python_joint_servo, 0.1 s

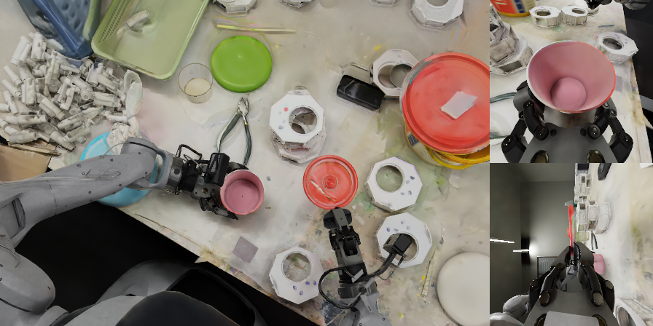R joints -91 -76 82 -89 12 -12 41, 426 -79 130, 67 74 -1, -1 0 -100, 5. L joints 79 -51 -50 -80 73 -37 19, 345 109 41, 36 -88 -31, -91 -40 9, 98. Camera 236 20 1167, 15 11 -98, 59 -81 0
right.servo_j([-1.590, -1.328, 1.432, -1.550, 0.204, -0.213, 0.710])
right.gripper.move(0.005)
left.servo_j([1.380, -0.883, -0.871, -1.394, 1.270, -0.648, 0.335])
left.gripper.move(0.098)

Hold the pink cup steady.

right.servo_j([-1.562, -1.323, 1.441, -1.529, 0.216, -0.215, 0.722])
right.gripper.move(0.000)
left.servo_j([1.379, -0.882, -0.870, -1.394, 1.269, -0.647, 0.335])
left.gripper.move(0.058)
